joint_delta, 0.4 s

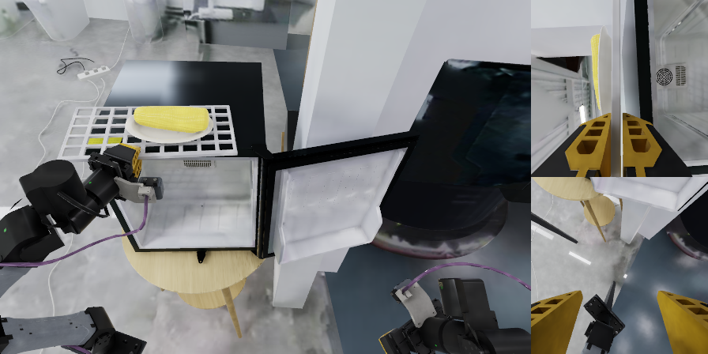R joints 21 64 84 -85 -10 -25, 188 -298 288, 33 30 -90, 74 -67 4, 91. L joints -33 56 90 -36 -29 91, 266 326 522, 100 -7 -4, -4 4 -100, 8. Camera -114 -39 991, 65 15 -75, 29 -96 6

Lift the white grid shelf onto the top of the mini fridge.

R500500500500500500501 L591521418622652488492
